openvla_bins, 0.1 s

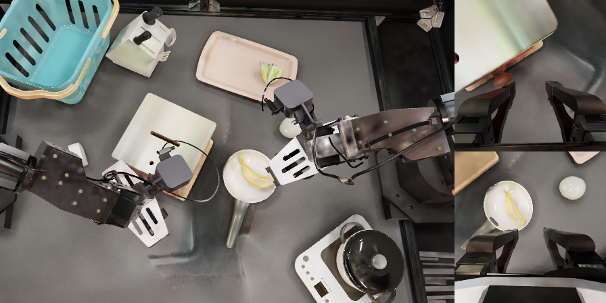R 116 18 682, -19 14 97, 84 -49 24, 33. L -145 101 717, 12 15 98, 57 80 -20, 36. Camera 781, 10 -30 -95

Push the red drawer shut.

128 128 128 128 128 128 161 128 128 128 128 128 128 178
